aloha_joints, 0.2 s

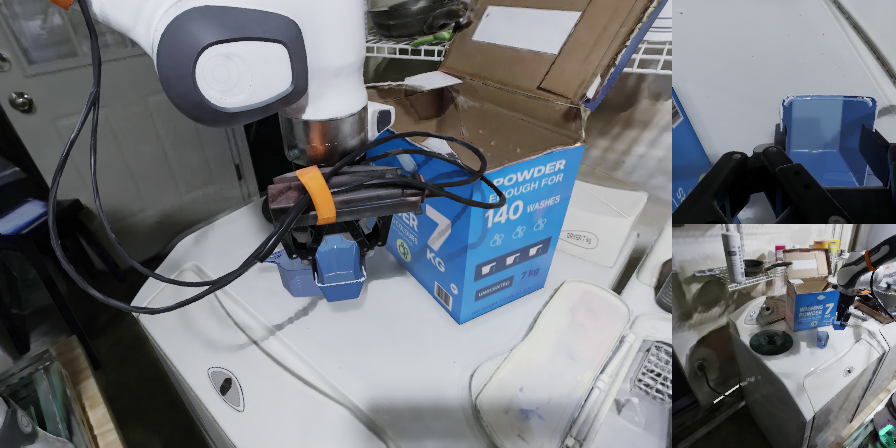R joints -6 -10 -15 -141 -3 131 -73, 432 -165 115, 2 2 -100, -82 58 0, 57. Camera 197 -455 441, 52 64 -57, 73 -68 -9
[-0.104, -0.176, -0.270, -2.453, -0.047, 2.294, -1.280, 0.65]

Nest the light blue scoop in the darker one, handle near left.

[-0.069, -0.187, -0.263, -2.448, -0.082, 2.272, -1.462, 0.19]
